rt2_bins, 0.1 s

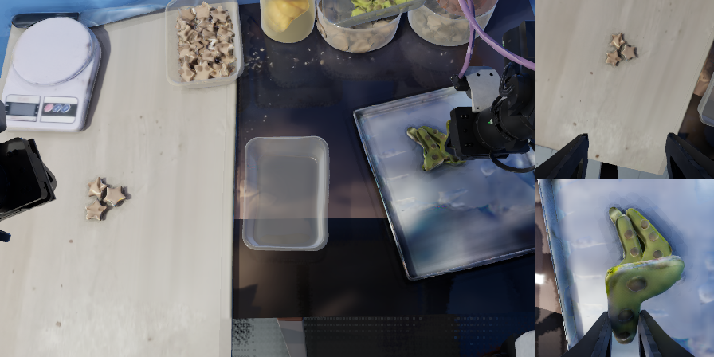R 340 -266 99, 25 24 -94, -1 -97 -25, 17. L 287 286 293, 35 -3 -94, 19 -98 10, 49. Camera -1 8 860, 41 1 -91, -14 -99 -8

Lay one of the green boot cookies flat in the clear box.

0 127 139 128 121 128 140 214 132 127 120 125 133 140 120
